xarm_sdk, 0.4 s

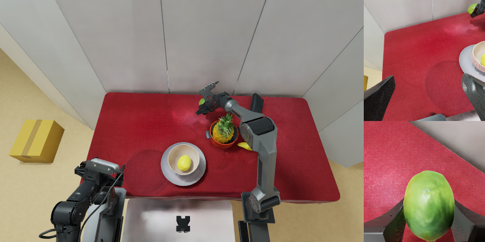R 487 -115 75, 44 19 -88, 57 -82 10, 53. L 100 271 256, 80 -12 -58, -22 -97 -10, 100. Camera -118 -4 962, 50 2 -87, 3 -100 0
right.set_servo_cartesian([486.9, -114.9, 75.2, 173.4, -27.7, 37.7])
right.set_gripper_position(448)
left.set_servo_cartesian([99.6, 271.2, 255.8, -170.7, -53.6, -20.0])
left.set_gripper_position(850)

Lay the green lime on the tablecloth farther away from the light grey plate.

right.set_servo_cartesian([512.7, -174.3, 72.5, 173.3, -28.0, 29.1])
right.set_gripper_position(98)
left.set_servo_cartesian([99.6, 271.0, 255.9, -170.7, -53.7, -20.0])
